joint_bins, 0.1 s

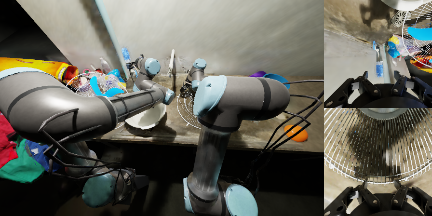R joints 88 -52 91 -138 -80 -47, 710 -122 19, 16 17 -97, -72 69 0, 88. L joints 60 -68 105 -163 -34 -44, 731 258 274, 70 55 -45, -59 81 7, 87. Camera 71 -1 772, 51 8 -86, 7 -100 -5

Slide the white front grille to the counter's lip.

127 126 131 127 128 127 255 128 128 128 128 128 128 254
